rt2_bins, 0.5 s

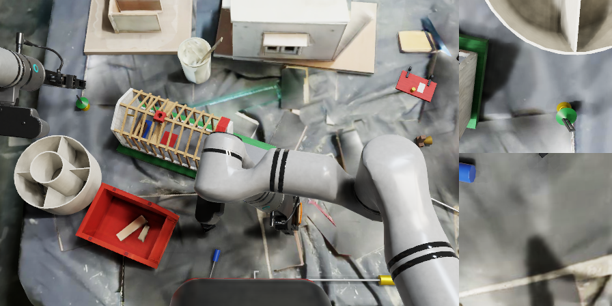R 265 -117 22, -4 -42 -91, 100 -10 0, 51. L 509 332 113, 38 -5 -92, 13 99 0, 51. Camera 108 2 853, 32 1 -95, 0 -100 -1

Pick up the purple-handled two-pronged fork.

0 129 138 152 128 129 128 48 128 128 128 128 128 128 50
